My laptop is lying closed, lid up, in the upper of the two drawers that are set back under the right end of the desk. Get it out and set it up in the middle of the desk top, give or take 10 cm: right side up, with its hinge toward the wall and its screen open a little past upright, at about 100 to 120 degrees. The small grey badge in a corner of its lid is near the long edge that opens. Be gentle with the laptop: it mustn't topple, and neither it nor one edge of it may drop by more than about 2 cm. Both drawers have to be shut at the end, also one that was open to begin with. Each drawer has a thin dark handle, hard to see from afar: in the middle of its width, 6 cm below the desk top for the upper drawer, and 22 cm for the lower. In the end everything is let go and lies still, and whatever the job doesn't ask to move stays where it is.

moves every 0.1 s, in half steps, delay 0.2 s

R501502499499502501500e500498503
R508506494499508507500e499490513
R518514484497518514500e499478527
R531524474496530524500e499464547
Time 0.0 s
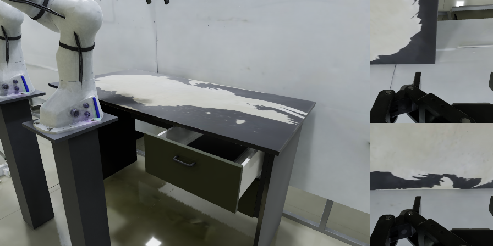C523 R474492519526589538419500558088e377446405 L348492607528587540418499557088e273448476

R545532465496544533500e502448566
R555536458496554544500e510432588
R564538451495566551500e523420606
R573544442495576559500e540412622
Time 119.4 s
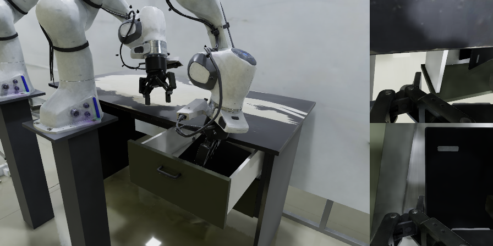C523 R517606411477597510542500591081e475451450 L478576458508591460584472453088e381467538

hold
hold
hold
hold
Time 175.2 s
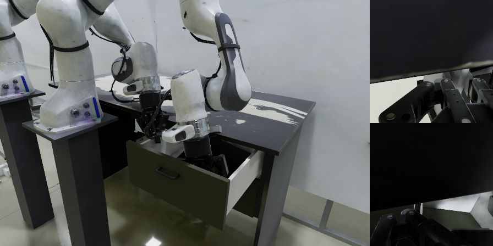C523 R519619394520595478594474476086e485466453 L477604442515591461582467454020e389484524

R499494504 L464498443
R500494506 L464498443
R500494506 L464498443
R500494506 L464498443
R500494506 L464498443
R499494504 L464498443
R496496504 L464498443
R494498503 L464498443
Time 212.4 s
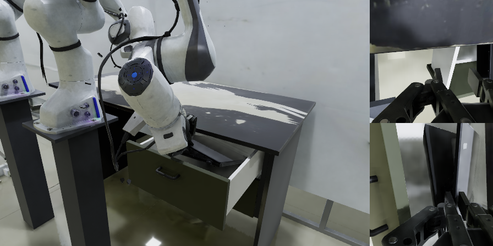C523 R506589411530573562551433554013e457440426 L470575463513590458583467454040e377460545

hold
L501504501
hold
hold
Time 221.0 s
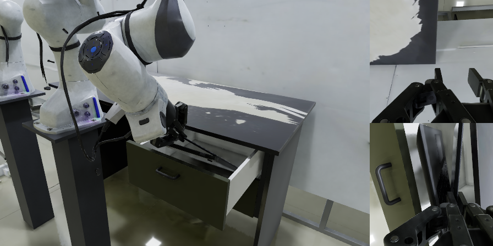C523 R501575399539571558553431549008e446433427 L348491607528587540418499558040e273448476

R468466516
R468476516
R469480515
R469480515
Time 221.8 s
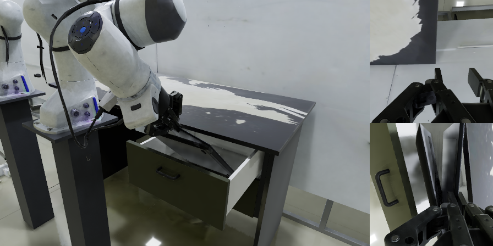C523 R497569400539572558554431548006e439429430 L348491607528587540418499558040e273448476

R506494500
R508498497
R507500496
R507500496
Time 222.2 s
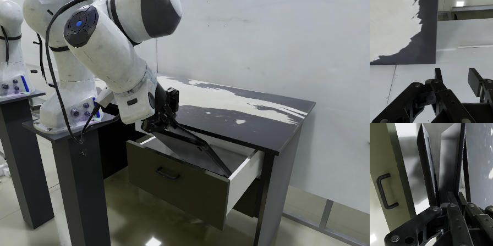C523 R496568401539572558554431549006e436428431 L348491607528587540418499558040e273448476

R508492500496500501494
R510484501490500504494
R510472504485500510494
R510460510479502513494
R509454517475504514494
R507452521475504514494
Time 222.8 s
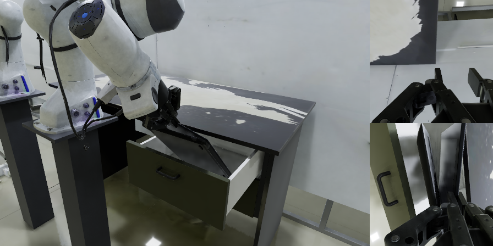C523 R496566401536575555555435552006e434426433 L348492607528587540418499558040e273448476

R512456528475504514494
R515460531475504514494
R520464534475504514494
R523466534475504514494
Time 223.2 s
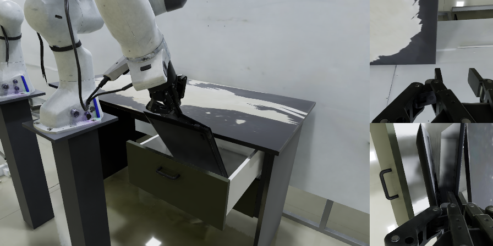C523 R498560403529584545560447560006e424423440 L348492607528587540418499558040e273448476

R525470535475504514494
R526474534475504514494
R522482524480502509494
R522486521482502507494
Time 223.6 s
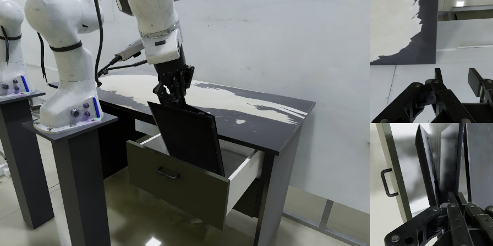C523 R500555408521592534564461566006e417421446 L348492607528587540418499558040e273448476

R520488517485502507494
R520488517485502507494
R520490514487502504494
R516496510490504502494
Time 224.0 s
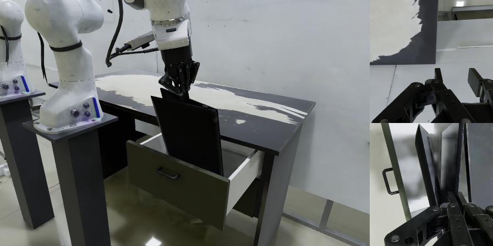C523 R502553412516595526566470569006e414420449 L348492607528587540418499558040e273448476

R514500505494504500494
R511506503
R511510503
R513516504
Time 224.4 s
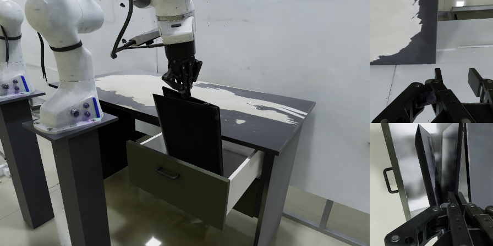C523 R503553413514596522567474570006e413420450 L348492607528587540418499558040e273448476

R514520505
R514520505
R514520505
R514520505
R514520505
R513520507
R510520507
R510520507
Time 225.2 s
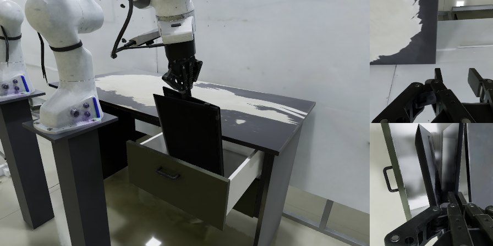C523 R503553413515597521567474570006e413420450 L348492607528587540418499558040e273448476

R510520507
R510520507
R510520507
R510520507
R510520507
R510520507500502500514
R510520507500502500506
R510520507500502500506
R509520508
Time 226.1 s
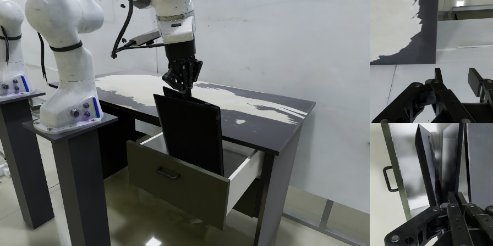C523 R504553413515597521567474570011e413420450 L348492607528587540418499558040e273448476

R507518510
R506518508
R500500500500500500500
R500500500
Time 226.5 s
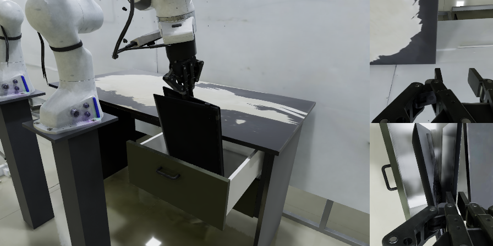C523 R504554413516597520567474570012e413420450 L348492607528587540418499558040e273448476

R500496500
R500494500
R500496500
R499498499
R499500499
R499504499
R500506500
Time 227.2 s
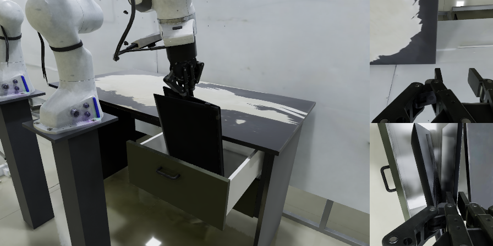C523 R505555414516597520567475569012e414420450 L348492607528587540418499558040e273448476

R500508500
R500506500
R500504500
R500502500501498499495
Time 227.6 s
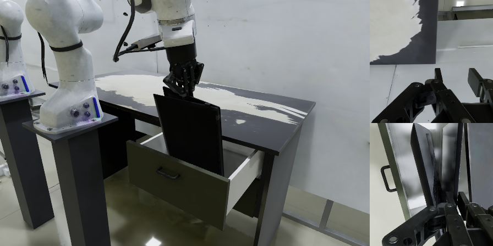C523 R505555414516597520568475569012e415420450 L348492607528587540418499558040e273448476

R500500500501498499495
R500500500501498499495
hold
hold
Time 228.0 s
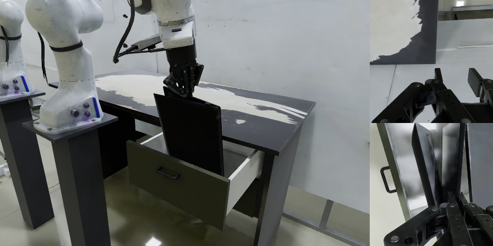C523 R505556414516597520568474569007e415420450 L348492607528587540418499558040e273448476

hold
hold
hold
hold
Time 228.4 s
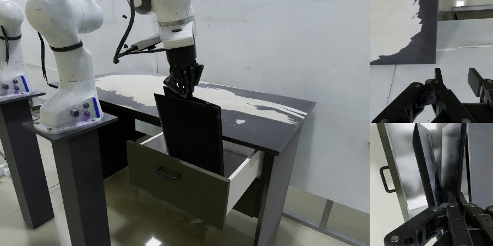C523 R505556414516597520567474569007e415420449 L348492607528587540418499558040e273448476

hold
R500500497500500500493
R499500499500500500493
R499498499500500500493
hold
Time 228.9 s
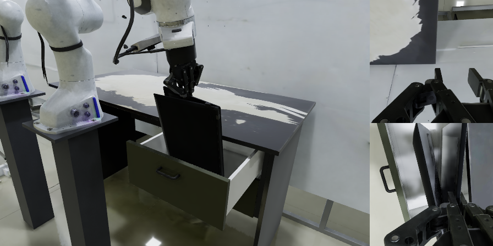C523 R505556414516597520567474569007e415420449 L348492607528587540418499558040e273448476

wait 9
R499492499
R500486497
R497472494
R496458493
R493424490
R493390487497500500493
R493358485493502499493
R497336483491504497493
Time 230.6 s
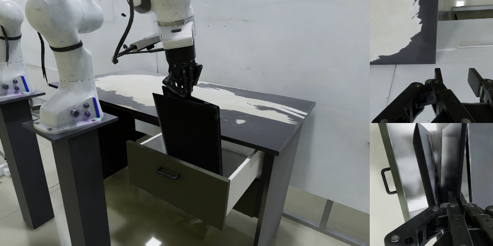C523 R503555414514596522567474570007e414420450 L348492607528587540418499558040e273448476

R498360487491504494493
R497360492490504496493
R496360493489504497493
R494348497489504500493
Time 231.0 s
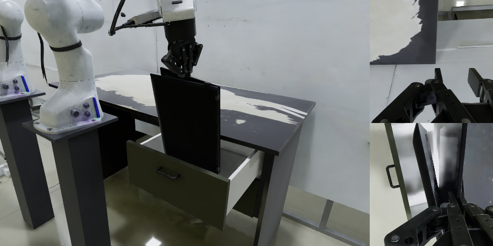C523 R503540413514597522566474571007e405420454 L348492607528587540418499558040e273448476

R497332500489502500493
R500322503486502500493
R500358500487502499493
R499358501486502500493
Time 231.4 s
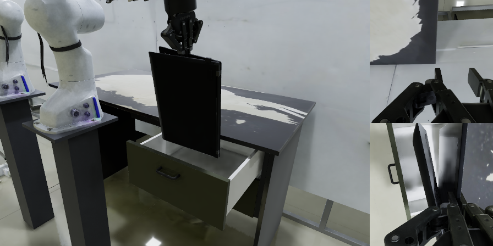C523 R502525414512597522565476572007e397422458 L348492607528587540418499558040e273448476

R496396496487504499493
R496422490489506500493
R497442486489508500493
R496452485489508500493
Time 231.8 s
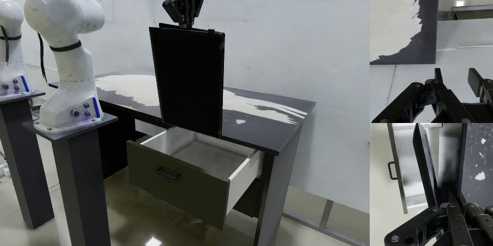C523 R502512417512597520563477574007e392423461 L348492607528587540418499558040e273448476

R496454485489508500493
R498454484490508499493
R498456487491506497493
R498466493494504497493
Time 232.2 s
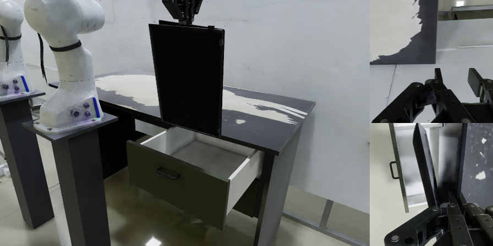C523 R502510416511598519564479574007e392423461 L348492607528587540418499558040e273448476

R497480497
R499496501
R500506500
R503510500
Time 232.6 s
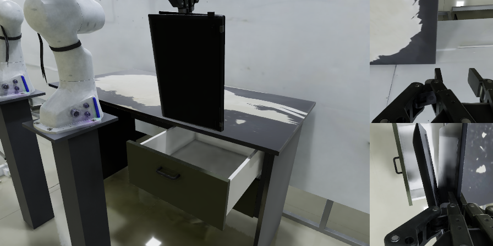C523 R502504415513598515565480573007e390424463 L348492607528587540418499558040e273448476

R503510500
R503510500
R495508520500492500493
R486506543500482500493
R478502568500472500493
R467494588500464497493
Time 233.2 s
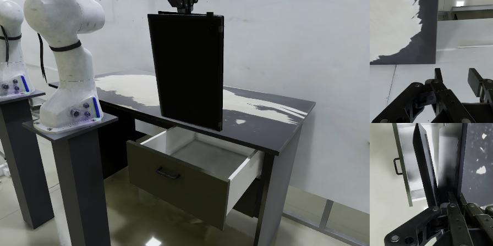C523 R501505416512598515565481574007e389424464 L348492607528587540418499558040e273448476

R464490591501464496493
R460486595500462494493
R459486597501460493493
R460488590501462493493
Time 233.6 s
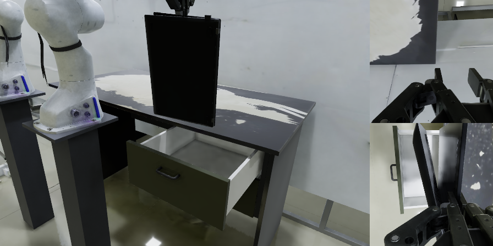C523 R499505426507598516555483582007e385425465 L348492607528587540418499558040e273448476

R463490592504462493493
R462490597504460493493
R467490594507462493493
R467490599507462493493
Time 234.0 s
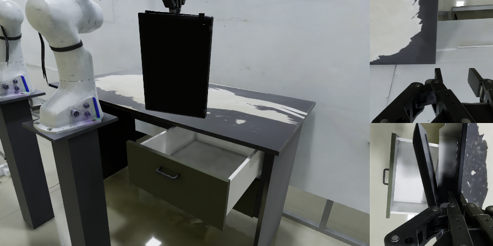C523 R493504438504599515540484590007e377429466 L348492607528587540418499558040e273448476

R469490604510462493493
R470490602510464493493
R470492605513464493493
R470492608513464493493
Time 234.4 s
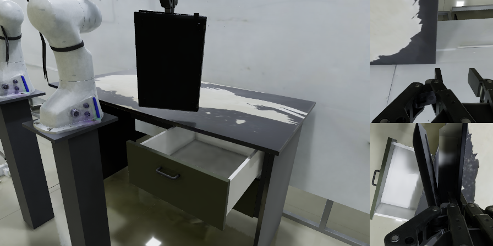C523 R488504451500599515523485596007e371432465 L348492607528587540418499558040e273448476

R470492605513464493493
R469492607511464494493
R468492608511464494493
R470492605513466496493
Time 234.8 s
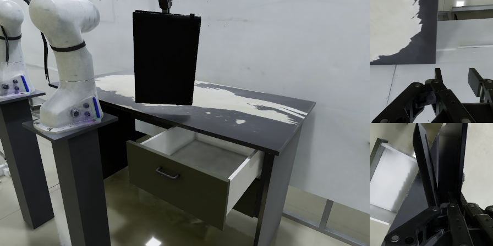C523 R485504462498599515509485598007e367434464 L348492607528587540418499558040e273448476

R469492607513466496493
R469494607513464496493
R470494602514466497493
R469492604514466497493
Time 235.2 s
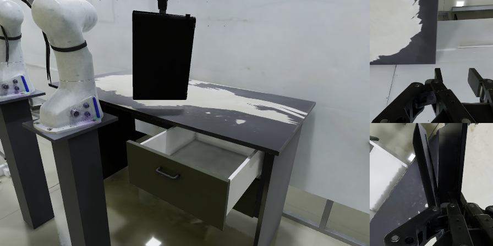C523 R481504476496599515494485599007e364436461 L348492607528587540418499558040e273448476

R468492605514466497493
R469490604514466497493
R470490605514466500493
R473488608514466500493
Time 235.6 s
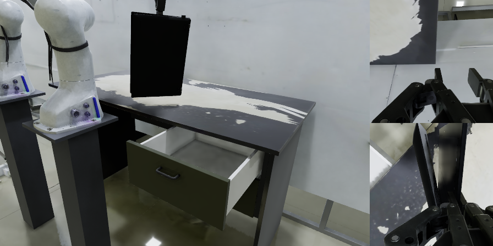C523 R477505489493599515480484597007e363436458 L348492607528587540418499558040e273448476

R477486604514468500493
R482484608516468501493
R485486611516468501493
R490488605516470504493
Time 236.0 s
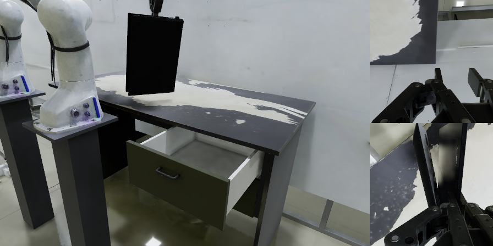C523 R471506502491599514466484593007e363436455 L348492607528587540418499558040e273448476

R492490609516470504493
R490492613516470507493
R492492603516474507493
R489492606517474508493
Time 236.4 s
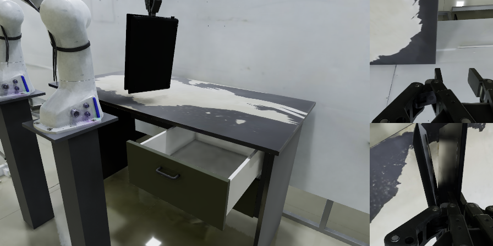C523 R466506515490599513453484587007e365435454 L348492607528587540418499558040e273448476

R487494610516474510493
R490492596516478510493
R487492602516478510493
R485494608516478510493
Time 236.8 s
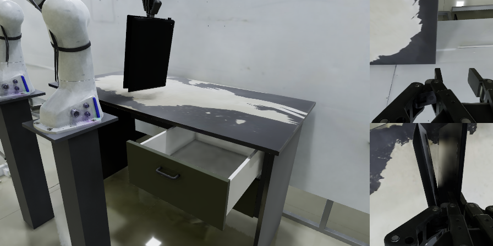C523 R463508525488598513445483581007e369432454 L348492607528587540418499558040e273448476

R489492595516482510493
R484494599516482510493
R484494596517482511493
R486492592517484511493
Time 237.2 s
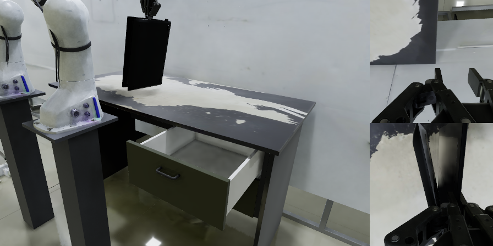C523 R460509536486598512438482576007e375429455 L348492607528587540418499558040e273448476

R488498586516486513493
R493502574514488511493
R495504565514490511493
R497502558514492511493
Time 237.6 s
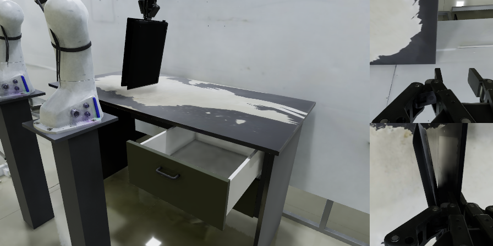C523 R457511546484598512432480571007e380426457 L348492607528587540418499558040e273448476

R499498550514494511493
R499498541514494511493
R502500535514496511493
R503502531516496510493
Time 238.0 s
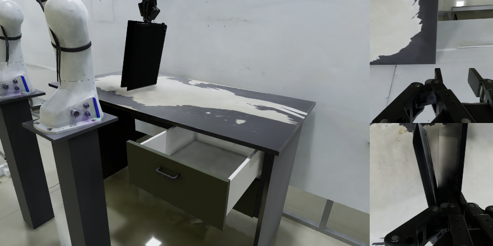C523 R456513549482598512431479569007e384425459 L348492607528587540418499558040e273448476

R502506530516496510493
R502506530516498510493
R500504525514498508493
R499502524514498508493
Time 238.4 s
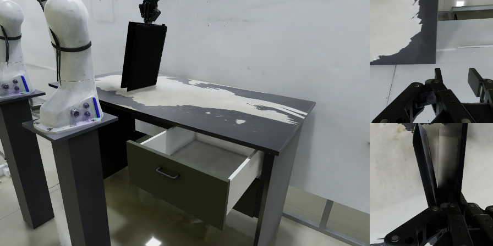C523 R457514550481597513431478569007e385425459 L348492607528587540418499558040e273448476

R499498521514498508493
R499496521513498507493
R499496521513498507493
R499496521513498507493
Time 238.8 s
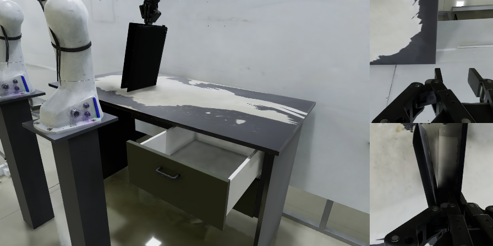C523 R457515550481597513431477568007e386424459 L348492607528587540418499558040e273448476

R499496518510498507493
R500498511509500506493
R500498506504500504493
hold
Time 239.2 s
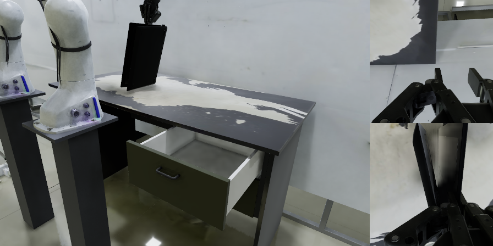C523 R457515553479596517431473567007e387424459 L348492607528587540418499558040e273448476

hold
hold
hold
hold
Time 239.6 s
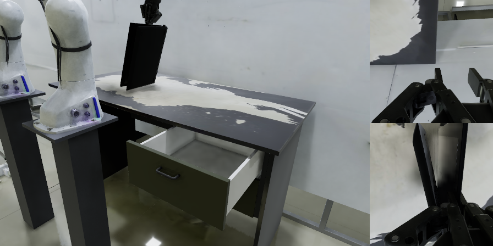C523 R457515553477596519431471566007e388424459 L348492607528587540418499558040e273448476

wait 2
R501500499
R501504499
R501508499
R504512499
R504518499
R503522497
R510524493501500504493
R514522488504500507493
R525522483507500513493
R535520475510500515493
